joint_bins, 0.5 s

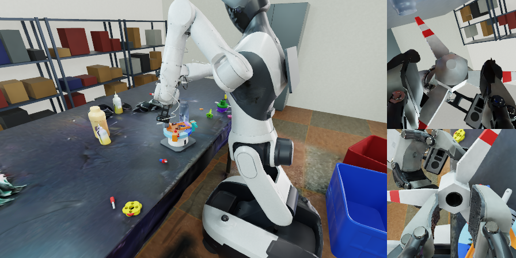R joints -8 -74 8 -65 26 -36 49, 433 141 319, -23 92 -31, 83 2 -56, 29. L joints -55 -86 107 -128 159 -5 -69, 415 179 299, 61 -64 -46, 79 55 29, 56. Camera -279 985 684, 46 -75 -47, -85 -53 0

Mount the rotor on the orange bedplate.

128 128 128 128 128 128 128 0 129 128 127 130 128 128 129 0
